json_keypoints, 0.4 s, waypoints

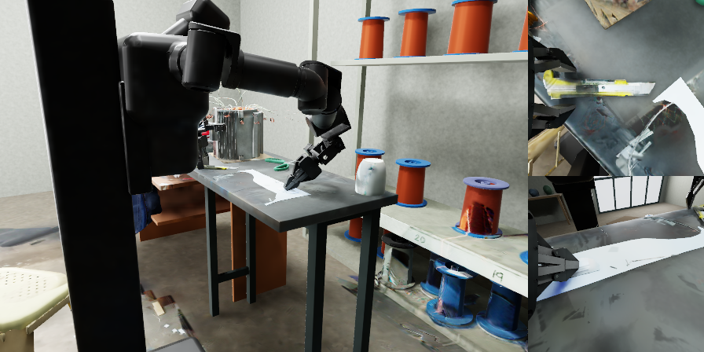R 366 -48 17, -66 28 -69, 64 -28 -72, 0. L 237 390 16, 13 -12 -98, -67 -75 0, 53. Camera -347 -1065 388, 50 83 -26, 86 -52 0
{"right": {"points": [445.7, -82.3, 100.4, 359.8, -45.4, 24.4, 372.5, -50.9, 10.0]}, "left": {"points": [220.7, 404.8, 134.5, 212.2, 363.1, 16.4, 261.2, 417.9, 16.4]}}

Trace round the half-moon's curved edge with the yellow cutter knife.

{"right": {"points": [446.0, -82.2, 97.7, 360.3, -45.4, 21.7, 373.0, -51.0, 7.3]}, "left": {"points": [220.0, 404.6, 134.7, 229.8, 382.8, 16.7, 243.1, 397.8, 16.7]}}
